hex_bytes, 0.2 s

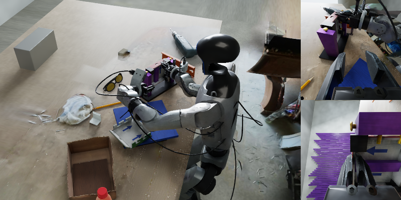R 64 902 1293, -56 2 83, 0 100 -2, 5. L -1 892 1099, 58 37 73, 80 -9 -59, 36. Camera 1047, 0 66 75, 100 0 0

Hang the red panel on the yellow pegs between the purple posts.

8048037D17E68007FEFFF8008008008008008008F5
